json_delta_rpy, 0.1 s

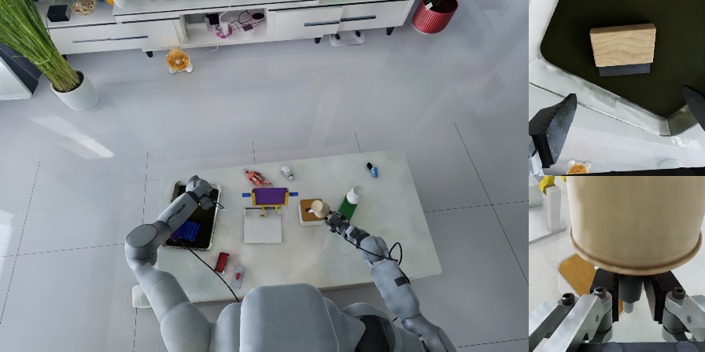R 458 -258 199, 71 40 -58, 65 -68 34, 21. L 632 333 78, 34 19 -92, -50 87 -1, 82. Camera 69 29 1474, 42 -2 -91, -7 -100 -1

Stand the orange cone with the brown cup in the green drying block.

{"right": {"position": {"x": 0.6, "y": -13.1, "z": -4.6}, "rotation": {"roll": 2.9, "pitch": -0.1, "yaw": -1.1}, "grip": 0.00}}
